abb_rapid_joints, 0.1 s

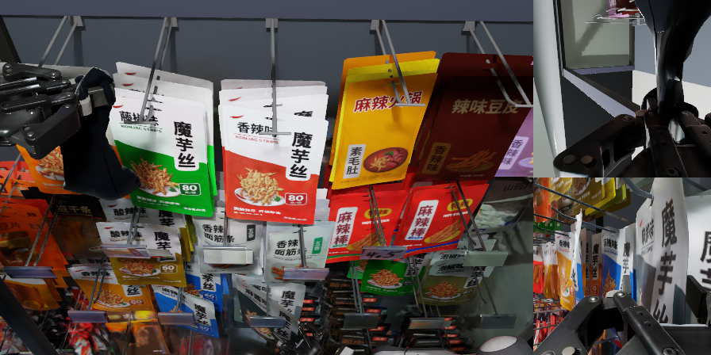R joints 115 -89 -150 -121 73 110 -17, 449 -78 59, 61 73 32, 77 -64 -1, 52. L joints -40 -60 22 -112 -34 120 43, 292 152 984, 47 -88 -11, 88 47 0, 10. Camera -119 -14 1326, 65 -2 -76, -1 -100 2
T_ROB_R: MoveAbsJ [115.3,-89.3,-150.3,-120.8,73.3,110.0,-17.5], vmax, fine, tool0;
T_ROB_R: g_MoveTo 52.1;
T_ROB_L: MoveAbsJ [-40.3,-60.4,21.8,-111.6,-34.3,120.0,42.8], vmax, fine, tool0;
T_ROB_L: g_MoveTo 10.1;

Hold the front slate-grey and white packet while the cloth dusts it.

T_ROB_R: MoveAbsJ [117.0,-90.3,-150.2,-117.8,71.1,108.0,-15.4], vmax, fine, tool0;
T_ROB_R: g_MoveTo 51.7;
T_ROB_L: g_MoveTo 0.0;
